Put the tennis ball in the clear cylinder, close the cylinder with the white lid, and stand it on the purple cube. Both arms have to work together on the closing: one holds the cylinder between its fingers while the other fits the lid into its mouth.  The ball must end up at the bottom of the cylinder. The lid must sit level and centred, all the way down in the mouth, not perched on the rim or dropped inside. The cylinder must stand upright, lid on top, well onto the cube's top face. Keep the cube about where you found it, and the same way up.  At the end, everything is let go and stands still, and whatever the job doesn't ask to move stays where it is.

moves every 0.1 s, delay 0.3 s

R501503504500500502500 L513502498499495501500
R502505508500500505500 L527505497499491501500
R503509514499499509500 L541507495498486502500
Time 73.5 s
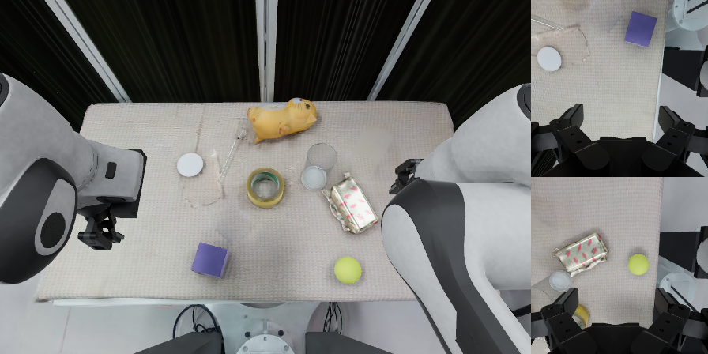C568 R563634285500600500500500400085e564549167 L439632287497600501499501400085e439548168

R503513518498498512500 L550509493497484502500
R502517522498498514500 L553512492496483502500
R500516521497498512500 L540511493496486501500
R499516523497497512500 L539513494495486501500
R499516524497497514500 L541514494495485500500
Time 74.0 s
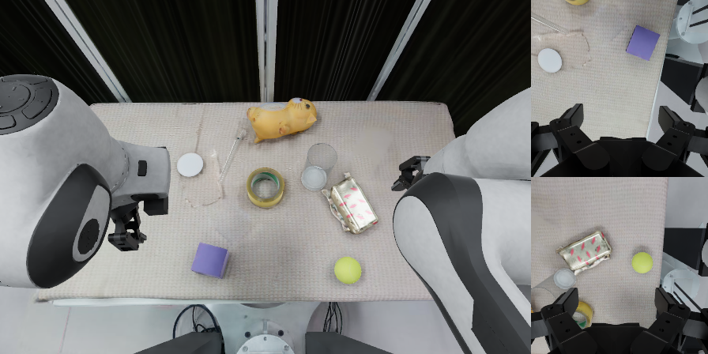C568 R565635288492600502499502400085e565547170 L451633286495600501513502401085e441548168

R499516527498497515500 L547515494494483501500
R501514523498497513500 L540512496495486501500
R502515523498497512500 L542512497494486501500
R501515524498497513500 L545513498494485500500
R500516527498497515500 L550514497494483500500
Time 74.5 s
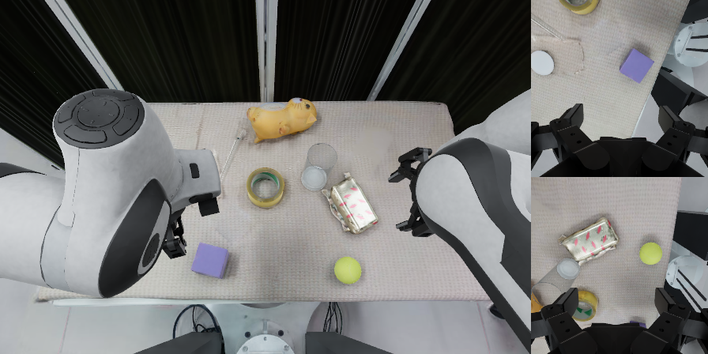C568 R566640295478598500500500400085e568544180 L465636283493600499530501404085e443548170

R501514523498497512500 L542513498494486500500
R503515524498497512500 L543514497494486501500
R502516525498497513500 L545516497494485501500
R501517526498497514500 L550517496494483501500
R502515522498497512500 L543515497495486500500
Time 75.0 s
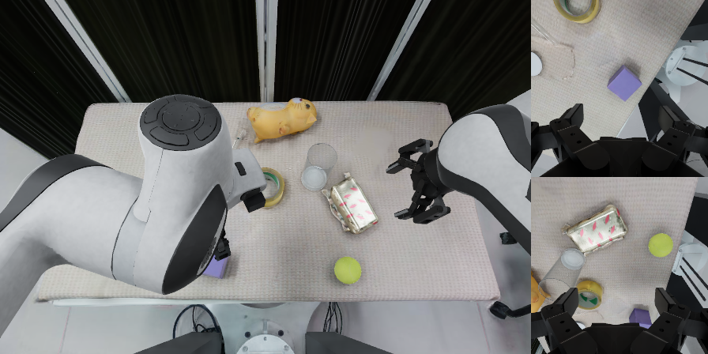C568 R567643301465594499501499400085e570541191 L479639282492600495545499411085e446546175

R503515522497497512500 L544516498495485500500
R502515523498497513500 L546517499495484500500
R502515525498497515500 L550519499495482500500
R502514521498497512500 L543517500495486500500
R504515522498497512500 L544518500495486500500
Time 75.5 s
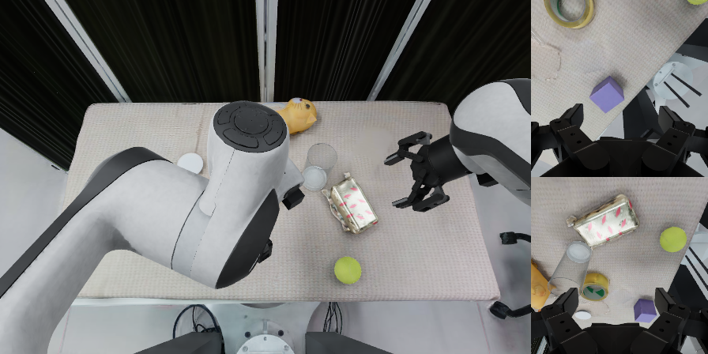C568 R568648308450587498503499400085e571541205 L494643280491599491562498422085e449543184

R503516523498496513500 L545518500495484499500
R503517525499496515500 L550519500495482500500
R503515522499497512500 L542516500495486499500
R505518523499497512500 L544518500495485499500
R505518523499497513500 L544520500495484500500
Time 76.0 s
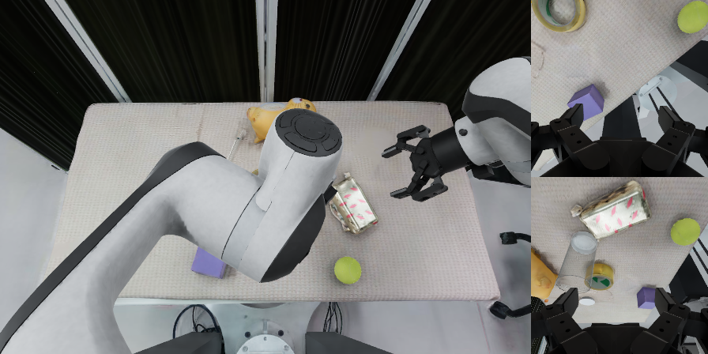C568 R568651315438579496505498400085e571542219 L509648278491599487575498434085e451542193

R505518524499497515500 L548522500495482501500
R506516520499498512500 L539520500495486501500
R507518521500498512500 L539523502495487501500
R506519522500498514500 L539527503496486502500
R504519524500498516500 L542531503496483502500
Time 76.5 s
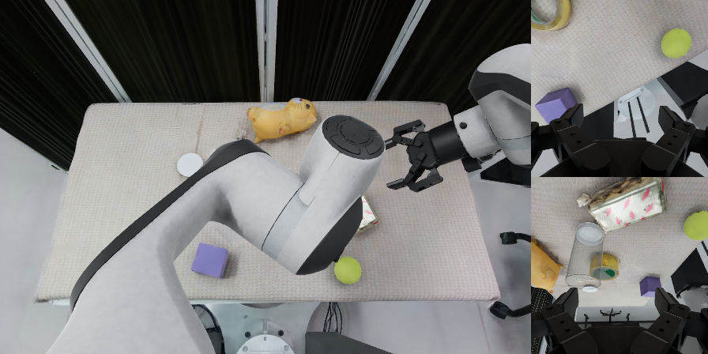C568 R569656321429570493507497400085e571547234 L523653276494598482586496449085e453542206

R505517520500498512500 L535526501496487501500
R505520521500498512500 L536530500495487501500
R502520522500497514500 L536534499495486502500
R501520523501497516500 L539539499496484502500
R502518520501498513500 L534533498496488501500
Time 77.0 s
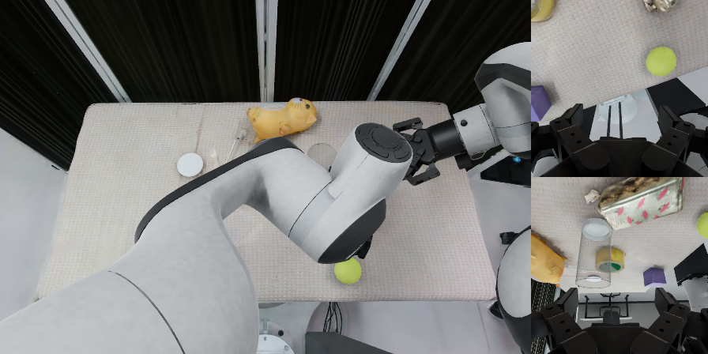C568 R571660326421561492508497400085e573553246 L533660276495598479593497463085e455543220

R503521520501498513500 L533537498496487501500
R502520519501498514500 L531538500496487502500
R501518519501498514500 L530538501497486502500
R501518518501498513500 L529536500497488502500
R501517516501499512500 L526532500497489502500
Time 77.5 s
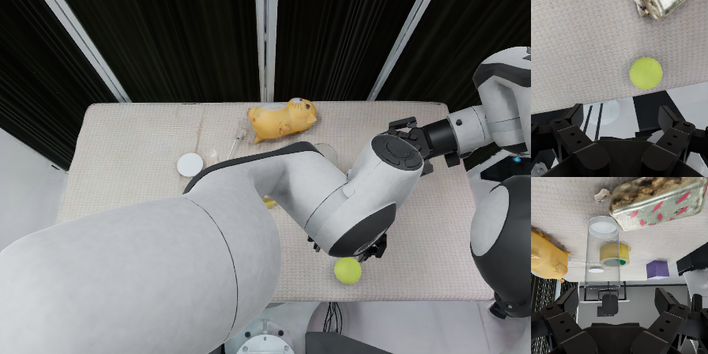C568 R570666331413549490510497401085e576562257 L543670274497597476598497480085e458548234

R501514514501499511500 L522528501498491502500
R501511512502499509500 L519524502499492502500
R501509510502499508500 L516520503499494501500
R501507509502499507500 L514518503499495501500
R500505508502499507500 L511515503500496501500
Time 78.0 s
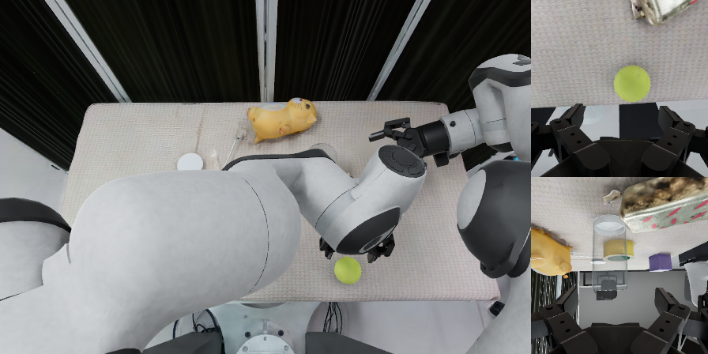C568 R570671335409539489511497401085e580570264 L551679273499596472600499493085e462554243

R500505508502500507500 L510515503500496501500
R501506508502500507500 L510516502500496501500
R501507508502500507500 L511517501500496501500
R501507507502500507500 L510516501500497501500
R501506506502500506500 L509514502
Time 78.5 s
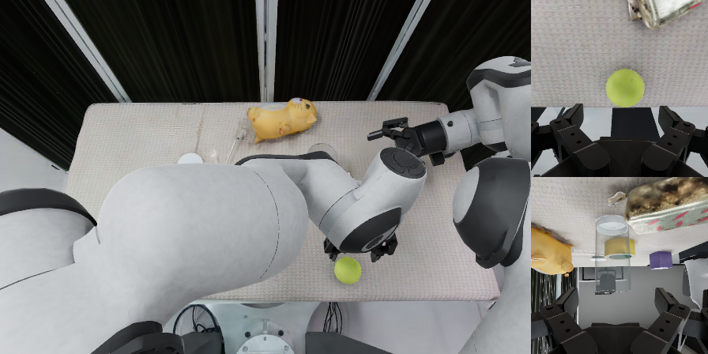C568 R570672337408536488512497401085e582573267 L553681274500596472600499498085e464556246

R501505505502500505500 L508512502
R501503504502500505500 L506510503
R500502504502500504500 L506509503
R500501504502500504500 L505509503
R501503503502500504500 L505509501
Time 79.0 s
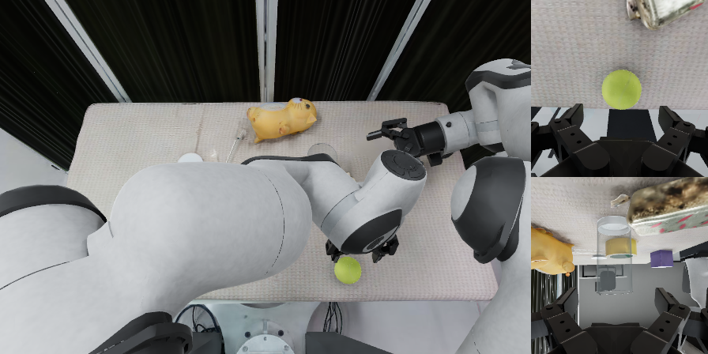C568 R570674338407534488512497401085e583576268 L555683273501596471600499500085e465558247

R501503502 L504507500
R501503501 L503504500
hold
L500498501
R499497500 L499497501
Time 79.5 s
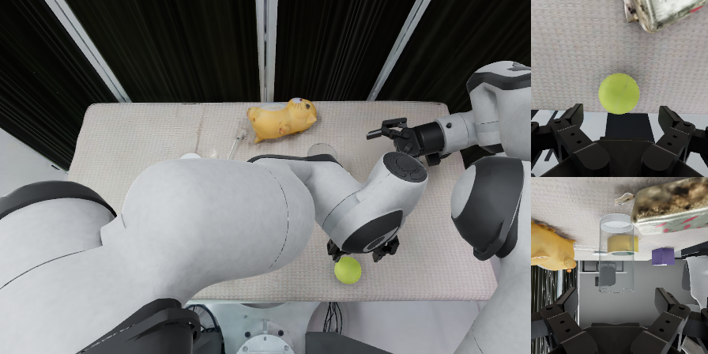C568 R570674339405530488512500401085e584578269 L556686274500596471600500500085e466559249

R499497500 L498497500
R499498499 L497498500
R499498499 L497498499
R499499499 L497498499
R499499499 L497498499
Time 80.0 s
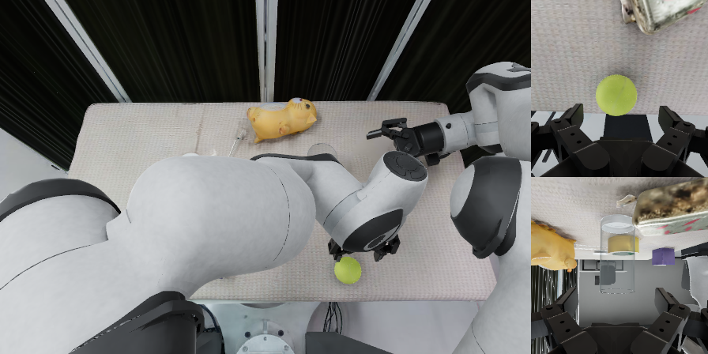C568 R570674339405530488513500401085e583578270 L556686274500596471600500500085e466560250

R499499499 L497498499
R499499499 L497498499
R486503497 L496506498
R473508496 L496513496
R460513495 L495520494
R451517494 L496526492
R454516492 L498526492
R455515491 L500528492
R457514491 L502529492
R471510492501502498500 L503524494
R473508492502502498500 L503523494
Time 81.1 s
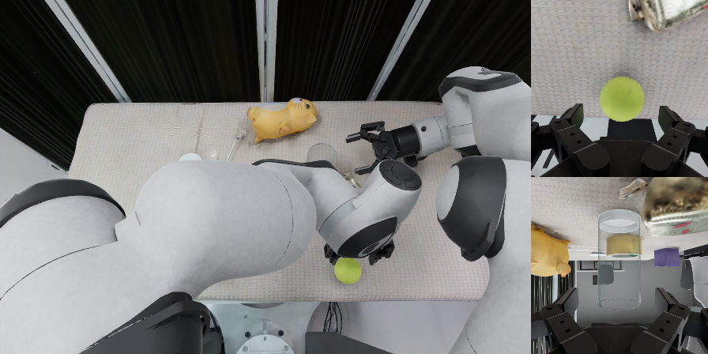C568 R555679338405529486514499401085e579577270 L554691272499596472600501500085e467561250

R473507492502502499500 L503523495
R473505493502502499500 L503522495
R472505492 L502523495
R475504492502502498500 L502522494
R478503492502502498500 L502521494
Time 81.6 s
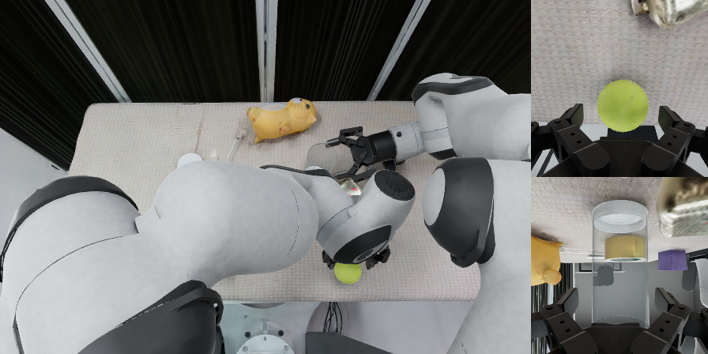C568 R543683337405529486514498401085e574576270 L554697271499596472600501500085e469563252

R486501493502502499493 L502517496499499499493
R493501494502502499493 L503513497499499499493
R499501495502502499493 L503510498499499499493
R501502497502502499500 L503508499
R501502497502502499500 L503508499
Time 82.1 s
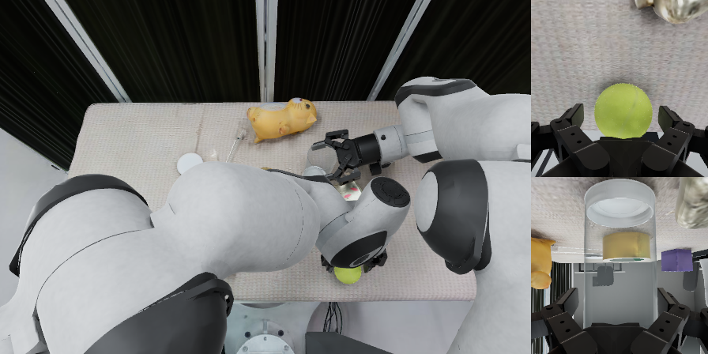C568 R535683335405529486514498401078e572574269 L554701269499596472600501500078e470565253

R501501497 L503508499
R501501497 L502507499
R500500497 L502506499
L501503500
hold
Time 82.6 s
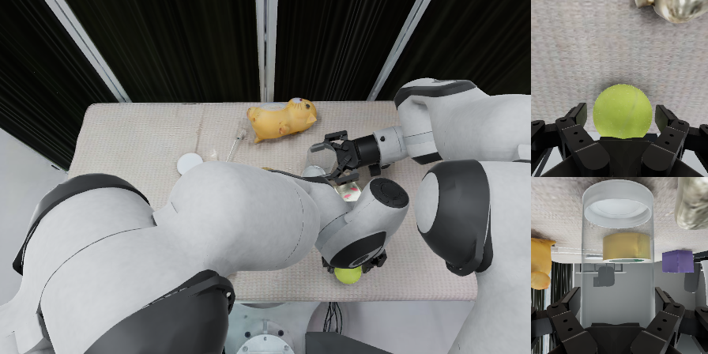C568 R535684335405530488513500401078e571573269 L555703269500596471600500500077e471566254

R500500501500500500460 L501499501500500500460
R500500501500500500460 L501498502501500500460
R500501501500500500460 L501498502501500500460
R500501501500500500460 L501498501500500500460
R500501501500500500460 L500498500500500501460
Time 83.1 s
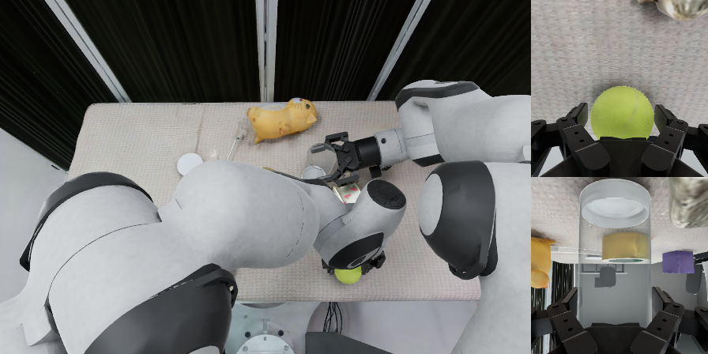C568 R535683334405531489512500401072e571572268 L555704269500596471600500500059e471567255

R500501501500500500460 L500498500500500501460
L500498500500500501460
hold
hold
hold
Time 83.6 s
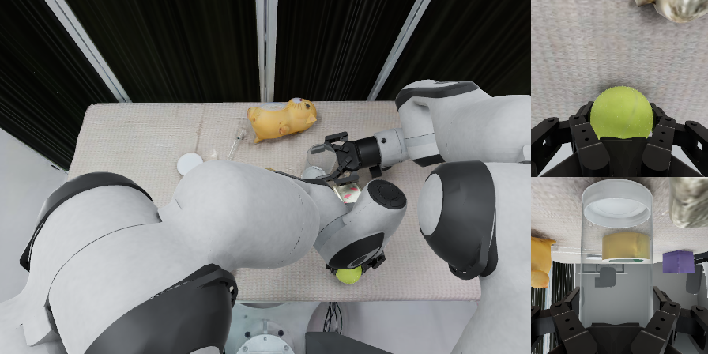C568 R535683334405531489512500401072e571572268 L555704269501596472600500501058e471567255

L498499500
R500495499498499496490 L498486500500500496490
R500490499497498492490 L499474500501500492490
R500484496495497487490 L498460501501500486490
R499478492493495483490 L494449500502500482490
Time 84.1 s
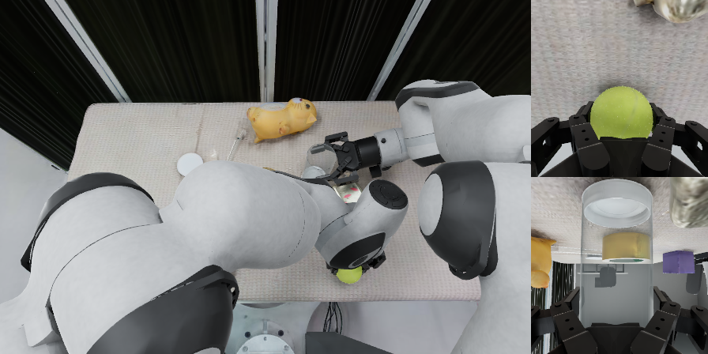C568 R535683335406531489512500401072e571572267 L555703269500596472600500501058e470565254

R500475488492494482490 L487449499502500482490
R501474483491494481490 L477450502503500481490
R503476480490494480490 L471454504504500481490
R504482479491495482490 L470463505505500483490
R504485477491496482490 L463470510506500484490
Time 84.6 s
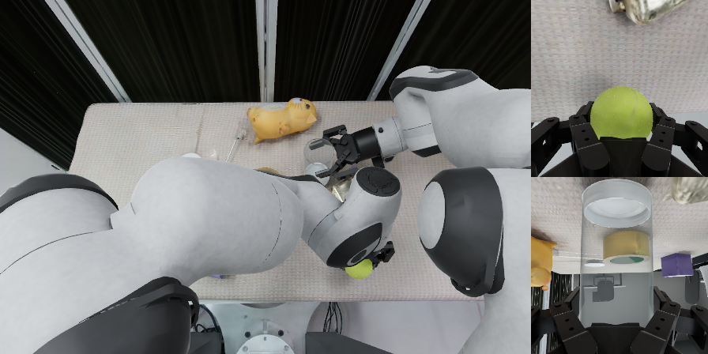C568 R534678336411544485515495401072e568566263 L558688271518594472598482502058e462559250

R504487476491496481490 L460474513506500484490
R505489476491496482490 L461479513506500485490
R505489476492496481490 L456483518506499486490
R505489475492496481490 L453487520506499486490
R505489475492496481490 L451489521506499486490
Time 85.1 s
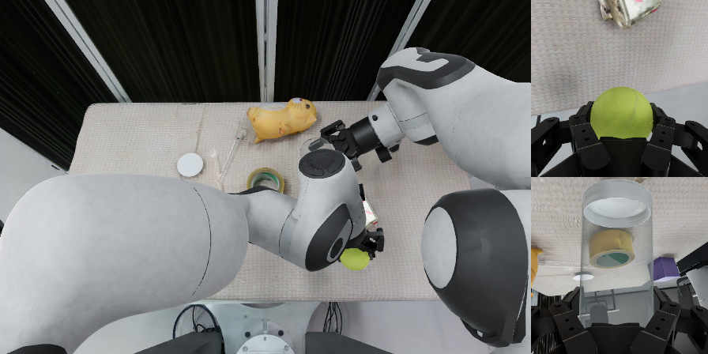C568 R533672330424560475518483403072e563558254 L550672276542586473590456501058e447549239

R505489474492496481490 L449491520505499487490
R505490474492496481490 L449492519504499487490
R506491474493497481490 L452492518504499487490e449503497
R506492473493497480490 L455490517503499484490e440509504
R507492472493497480490 L460486514502500481490
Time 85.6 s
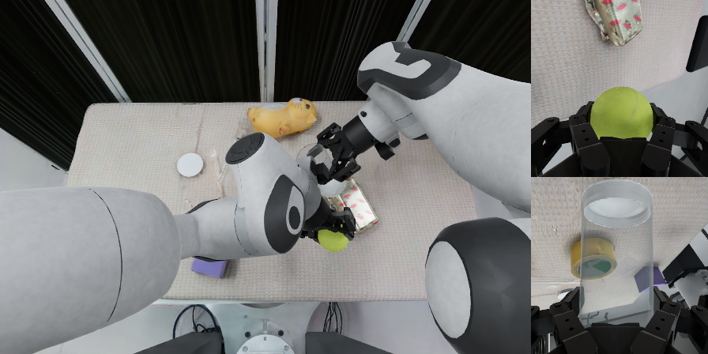C568 R533669324436570467519473406072e560554248 L537664285557579478581441500058e436546233

R507493472493497480490 L464482511501501479490
R506493472493497480490 L464480511501501477490
R507493472494497480490 L464479511501501477490
R507493474494497480490 L465480510501501478490
R507493473494497480490 L469482509502501478490
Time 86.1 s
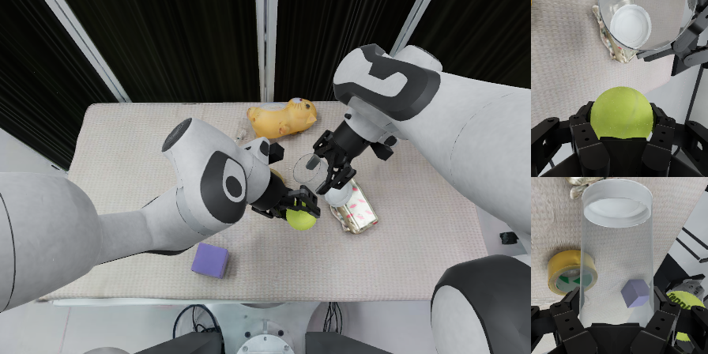C568 R532667315453578459518463409072e558550242 L522660295570569482570429498058e421548232

R507493474494497480490 L474485508502501479490
R507493475495497482490 L480486506503501481490
R507493480496498485490 L487489503502502484490
R508492481496498486490 L496492501502501486490
R509491482496499486490 L502495500503501487490
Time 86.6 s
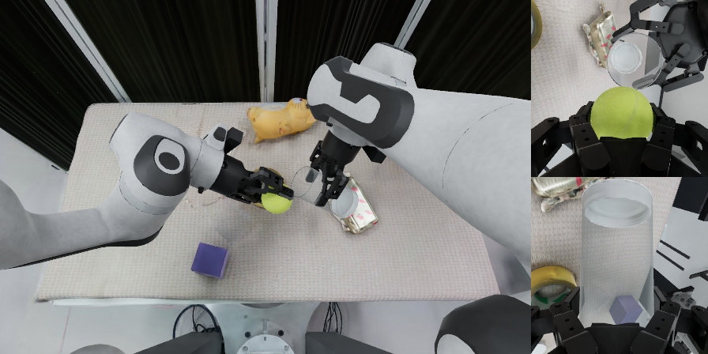C568 R531667307471583452514454412072e557548238 L510654302584552483553415498058e403554233

R509491482496499486490 L505497498503501488490
R509491484496499487490 L507498498503501489490
R508492485496499488490 L507498499502500490490
R509492486497499488490 L509499499502500491490
R509493487497498488490 L510500498502499492490
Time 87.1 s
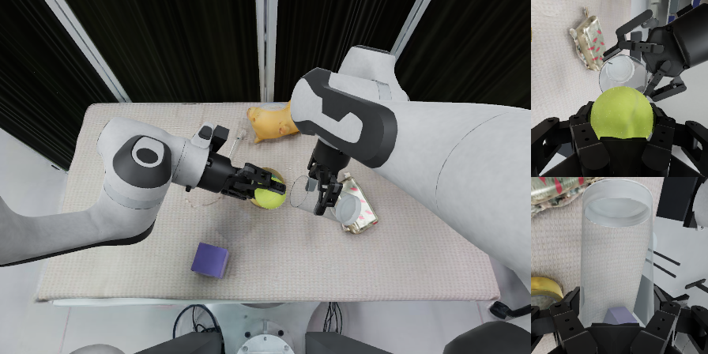C568 R531666302481584448511449414072e556547235 L508652303589542483542409496058e394560234

R509493488497499489490 L510501498502499493490
R509493490498499490490 L508501499502499494490
R510493493499500492490 L506501500502498495490
R510493495499500493490 L504501501502498496490
R511493496499500493490 L503501502502497496490
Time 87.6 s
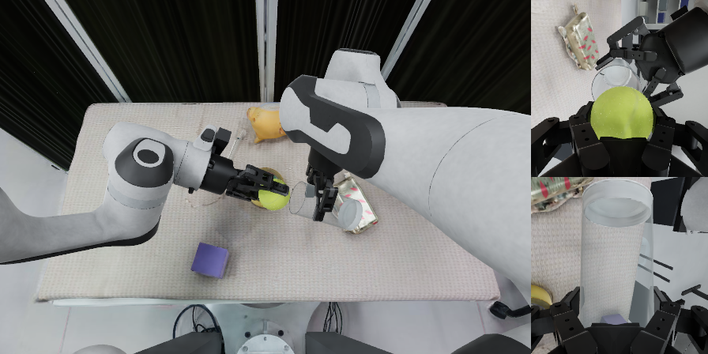C568 R530665299488583445509446416072e555547234 L510652302591537481537407495058e392564237

R511493496499500493490 L503501502502497497490
R511493496500500493490 L503501502502497497490
R508493497500500495490 L503500500501498497490
R504495498 L503501498501499497490
R502498498 L502501497
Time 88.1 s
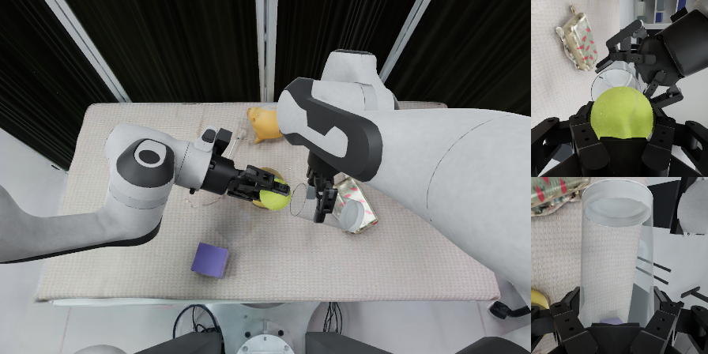C568 R532665298491583445507445417072e555546234 L511652303591536482536407494058e391565238

R501501499 L501501497
R500502499 L500501497
R500502500 L499501498
R500502501
R500501502
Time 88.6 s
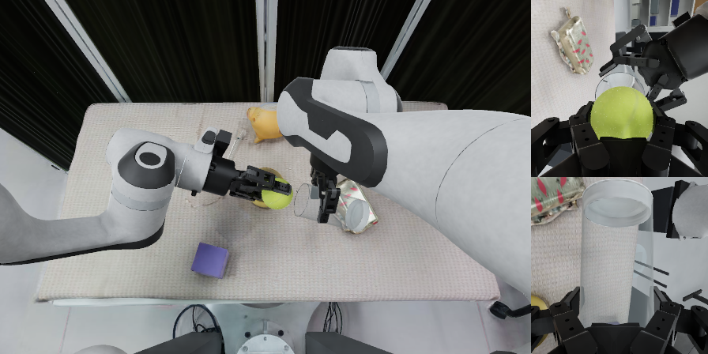C568 R533663297493583445505445417072e555546232 L512652303593533483533406494058e389567239

R500501502
R500501502
R500501502
R500501502
R500501502
R500501502
R500501502
R500501502
R500501502
R500501502
R500501502 L506503499
L512506500
L517508500
L521509501
L522510501
L520510502
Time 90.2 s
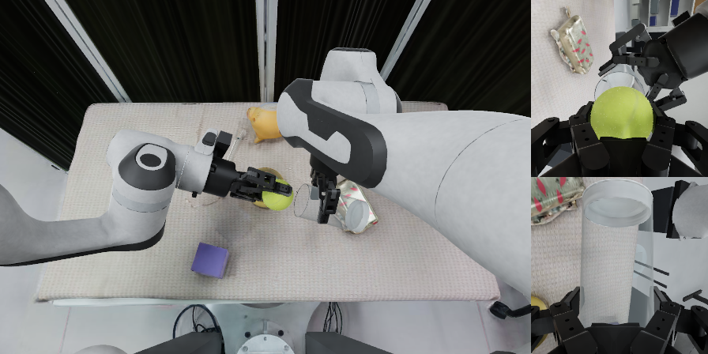C568 R533663297493583445505445416072e555546232 L513653302593534484533406494058e390567240

L517508503
L515506505
L512503506
L509501507499499497490
L507499508499499497490
